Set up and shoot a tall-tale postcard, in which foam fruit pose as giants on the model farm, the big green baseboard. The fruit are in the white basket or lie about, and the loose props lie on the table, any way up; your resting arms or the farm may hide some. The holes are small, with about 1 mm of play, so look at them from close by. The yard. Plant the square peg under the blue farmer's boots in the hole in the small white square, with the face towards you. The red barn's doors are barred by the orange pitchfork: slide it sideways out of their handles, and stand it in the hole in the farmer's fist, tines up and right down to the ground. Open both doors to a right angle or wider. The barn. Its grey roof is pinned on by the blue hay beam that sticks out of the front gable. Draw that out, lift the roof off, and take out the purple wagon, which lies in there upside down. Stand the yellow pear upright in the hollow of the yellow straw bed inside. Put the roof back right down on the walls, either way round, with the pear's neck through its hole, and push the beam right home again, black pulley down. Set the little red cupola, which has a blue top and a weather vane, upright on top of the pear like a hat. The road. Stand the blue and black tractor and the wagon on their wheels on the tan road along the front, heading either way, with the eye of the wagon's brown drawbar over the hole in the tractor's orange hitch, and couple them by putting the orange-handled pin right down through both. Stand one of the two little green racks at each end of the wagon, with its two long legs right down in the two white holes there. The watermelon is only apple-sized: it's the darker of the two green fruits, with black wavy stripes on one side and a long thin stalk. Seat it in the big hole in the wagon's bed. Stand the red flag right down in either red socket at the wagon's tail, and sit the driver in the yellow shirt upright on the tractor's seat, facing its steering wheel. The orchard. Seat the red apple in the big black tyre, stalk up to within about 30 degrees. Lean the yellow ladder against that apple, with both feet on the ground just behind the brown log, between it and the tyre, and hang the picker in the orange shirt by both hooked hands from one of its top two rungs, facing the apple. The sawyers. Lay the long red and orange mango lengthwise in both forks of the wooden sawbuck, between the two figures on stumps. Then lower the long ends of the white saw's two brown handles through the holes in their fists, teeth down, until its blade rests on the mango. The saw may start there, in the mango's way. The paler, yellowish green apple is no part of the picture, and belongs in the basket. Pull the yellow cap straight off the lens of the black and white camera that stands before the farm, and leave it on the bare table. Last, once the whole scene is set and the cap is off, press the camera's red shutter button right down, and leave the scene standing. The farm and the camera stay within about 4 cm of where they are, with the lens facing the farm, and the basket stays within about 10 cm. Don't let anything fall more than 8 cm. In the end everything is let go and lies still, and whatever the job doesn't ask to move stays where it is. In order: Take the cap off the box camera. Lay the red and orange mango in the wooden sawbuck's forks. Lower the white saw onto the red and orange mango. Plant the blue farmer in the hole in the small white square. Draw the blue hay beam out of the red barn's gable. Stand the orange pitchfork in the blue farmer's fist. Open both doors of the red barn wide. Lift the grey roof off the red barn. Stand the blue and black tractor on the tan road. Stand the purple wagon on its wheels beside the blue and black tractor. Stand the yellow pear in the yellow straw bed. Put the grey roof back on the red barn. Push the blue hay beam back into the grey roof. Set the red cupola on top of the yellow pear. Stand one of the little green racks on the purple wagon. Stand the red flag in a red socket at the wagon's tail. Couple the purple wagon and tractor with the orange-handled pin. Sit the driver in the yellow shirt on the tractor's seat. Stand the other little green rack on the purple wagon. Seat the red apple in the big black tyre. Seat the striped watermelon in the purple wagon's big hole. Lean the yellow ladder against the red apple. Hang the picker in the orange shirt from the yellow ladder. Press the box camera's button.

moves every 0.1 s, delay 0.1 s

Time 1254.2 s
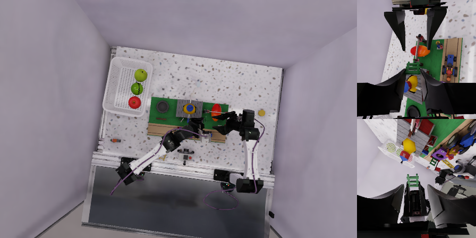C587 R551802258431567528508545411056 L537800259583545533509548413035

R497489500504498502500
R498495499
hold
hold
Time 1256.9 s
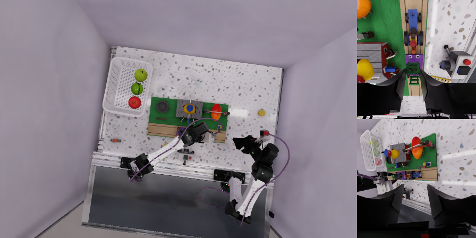C587 R585795234470566569583553485056 L524826241533594499490502401035

R538516477507489460500 L503506501
R531515481504491467500 L502505501
R527514485501493472500 L501505500
R522513488500495479500 L501505500
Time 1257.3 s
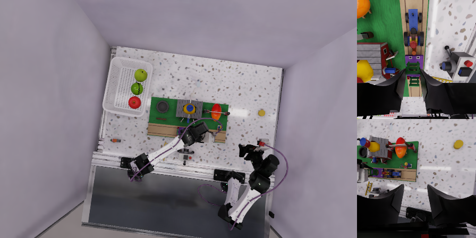C587 R594796227486565574598521499056 L525826241534594499491503400035

R518512491499497483500 L500505500
R515512493498499487500 L500505499
R512511495498500490500 L500504499
R510510497498501493500 L500502500
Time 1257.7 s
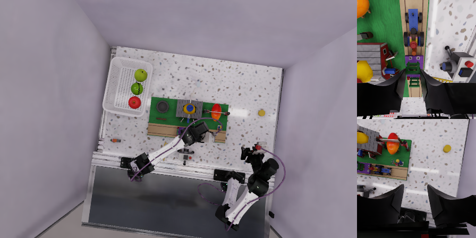C587 R598797225493565575600506505056 L525827242533594499491502400035

R509510498498501496500
R509510499498502497500
R508510500497502498500
R506510500497502499500
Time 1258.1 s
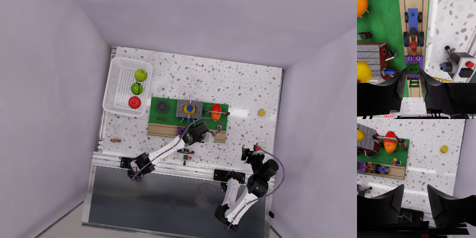C587 R599797224494566575600503505056 L525828242533594499491502400035

R506507500498502499500
R505503501
R504501502
R503499502
